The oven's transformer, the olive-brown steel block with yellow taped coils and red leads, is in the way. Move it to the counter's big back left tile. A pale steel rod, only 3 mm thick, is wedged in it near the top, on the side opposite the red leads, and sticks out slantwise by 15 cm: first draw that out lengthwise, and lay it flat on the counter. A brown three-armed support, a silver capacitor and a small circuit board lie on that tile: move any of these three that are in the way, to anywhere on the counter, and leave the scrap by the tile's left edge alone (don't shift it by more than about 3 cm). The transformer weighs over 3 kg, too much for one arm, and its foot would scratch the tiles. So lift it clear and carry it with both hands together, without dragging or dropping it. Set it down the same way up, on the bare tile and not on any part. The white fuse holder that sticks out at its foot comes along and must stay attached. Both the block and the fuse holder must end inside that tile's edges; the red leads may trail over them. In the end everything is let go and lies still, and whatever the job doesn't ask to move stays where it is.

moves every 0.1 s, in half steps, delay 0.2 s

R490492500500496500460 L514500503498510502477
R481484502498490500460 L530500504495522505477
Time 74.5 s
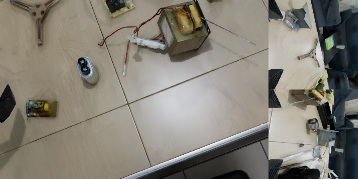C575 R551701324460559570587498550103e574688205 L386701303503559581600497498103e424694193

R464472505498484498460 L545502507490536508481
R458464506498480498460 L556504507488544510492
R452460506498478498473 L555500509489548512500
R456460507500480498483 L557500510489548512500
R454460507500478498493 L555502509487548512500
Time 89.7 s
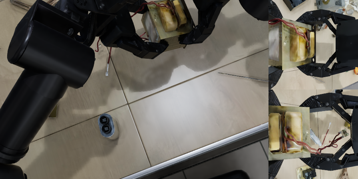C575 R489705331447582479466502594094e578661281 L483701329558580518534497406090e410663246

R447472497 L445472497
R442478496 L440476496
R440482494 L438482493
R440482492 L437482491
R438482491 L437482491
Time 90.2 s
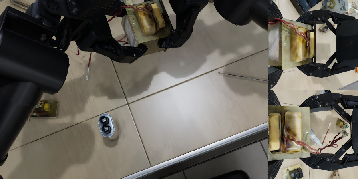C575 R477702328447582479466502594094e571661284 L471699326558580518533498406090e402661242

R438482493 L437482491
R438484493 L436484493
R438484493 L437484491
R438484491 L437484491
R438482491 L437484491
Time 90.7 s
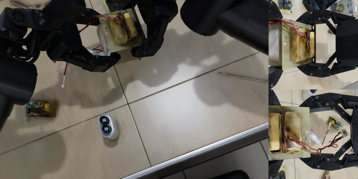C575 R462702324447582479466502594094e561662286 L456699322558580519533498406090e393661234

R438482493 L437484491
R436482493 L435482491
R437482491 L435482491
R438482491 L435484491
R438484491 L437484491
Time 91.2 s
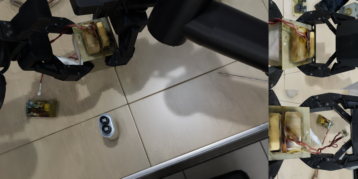C575 R448702319447582479466502594094e549662287 L442699318558579519533498406090e386659226

R442486492 L440486492
R446486495 L444488493e485498472
R454492497e470482506 L452494494e491502476
R460498498e476482507 L460498498
R471502502 L467504499
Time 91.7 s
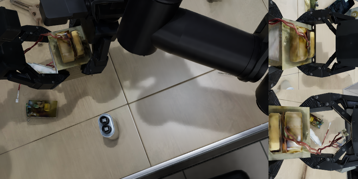C575 R435703316447582479466502594094e539661286 L429700314558580519533498406090e382658219

R473504503 L471506500
R479508504 L477510501
R483512505 L481512502
R487514505 L485514503
R487516505e499492504 L485516503
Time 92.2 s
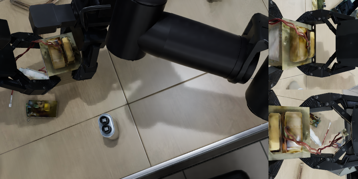C575 R430708314447582480466502594094e535660286 L424705313558579519534498406090e381659216

R489516506e501490506 L487518503
R492516509 L489516506
R490512508 L489514506
R491510506 L489512504
R493504507 L491506506
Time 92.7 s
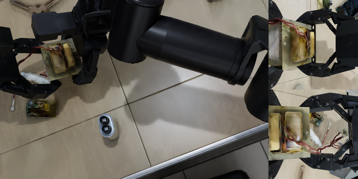C575 R428715314447582480466501594094e535660286 L422712312558579519534498406090e381661214

R494502509 L493502507
R494500509e504486509 L494500509
R496500509e506484511 L494502507
R498494512 L496494509
R496494511 L496496509
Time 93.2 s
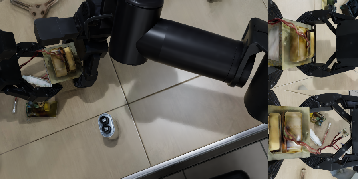C575 R428719313447582479466502594094e535661285 L422716312558579519533498406090e382662214

R496500509 L494500507
R496502507 L496502507
R499500506502498500514 L497502504502498500514
R499500504502500500510e503492507 L497502504500498500514
R500500502500500500509 L498500502500498500512
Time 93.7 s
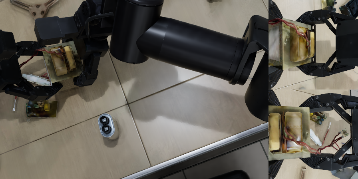C575 R427719314446582480466500594094e535660286 L422716313558579520534500406090e382662214

R500504500500500500505 L498502500500498500507
hold
hold
hold
hold
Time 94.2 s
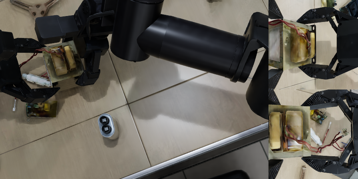C575 R427719315446582481466500594103e535659287 L421716313557579521534500406103e382662214

hold
hold
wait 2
R502490498 L502490500
R503482496 L502482498
R500466498 L500466500
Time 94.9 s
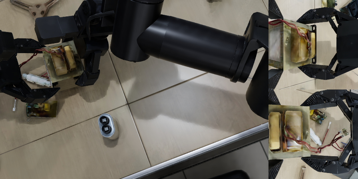C575 R427719314446582480466500594103e535659287 L421716313557579521535500406103e382662213

R500456502 L498456502
R499438504 L497440505
R501428504 L499428504
R499418504e503456523 L499416506
R499414504e501452525 L499412506
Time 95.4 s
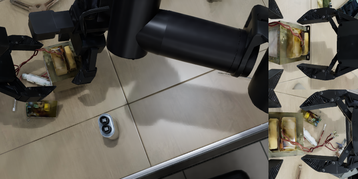C575 R428708314446582480466501594103e536655289 L422705312558579520535499406103e380659214

R500446510 L497442505
R499478504 L497476505
hold
hold
hold
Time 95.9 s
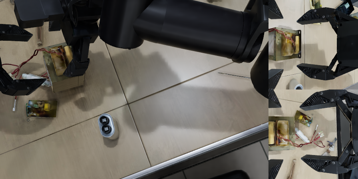C575 R427697314446582481466500594103e536649292 L421694313557579521535500406103e379655215

hold
hold
hold
hold
hold
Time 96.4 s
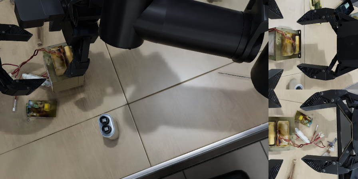C575 R427697314446582480466500594103e536649292 L421694313557579521535500406103e379655215

hold
hold
hold
hold
hold
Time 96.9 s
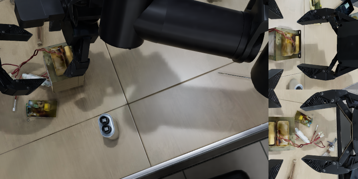C575 R427697314446582480466500594103e536649292 L421694313557579521535500406103e379655215

done
